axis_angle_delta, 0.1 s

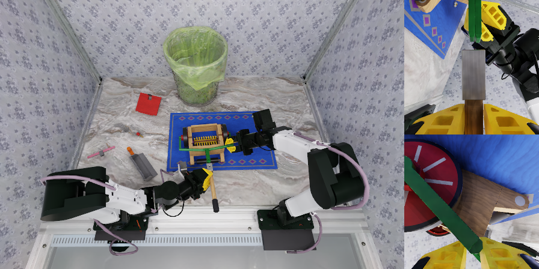R 277 -110 87, 15 73 -66, -90 -18 -40, 10. L 134 -23 132, 54 -82 -18, 36 4 93, 14. Camera -112 -2 853, 50 0 -87, 0 -100 -1

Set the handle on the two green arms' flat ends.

right position: 0.0 0.0 0.0; gripper: 0.0
left position: 0.2 0.0 -0.1; rotation: 0.96 -0.29 0.00 0.2; gripper: 0.0
